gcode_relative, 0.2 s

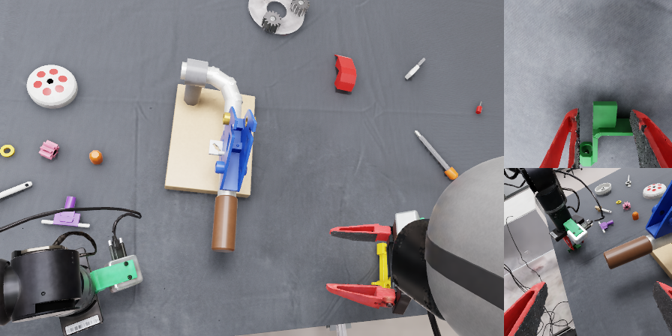R 180 -34 237, 23 90 -37, 87 -36 -33, 73. L 178 307 24, -1 0 -100, -96 -27 1, 35. Camera 153 198 700, 31 -25 -92, -10 -97 24

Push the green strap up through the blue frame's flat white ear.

T1 G91 G1 X0.0 Y0.0 Z0.0 A0.0 B0.0 C0.0 S73.5
T2 G91 G1 X0.2 Y0.1 Z-1.5 A0.0 B0.0 C0.0 S34.2
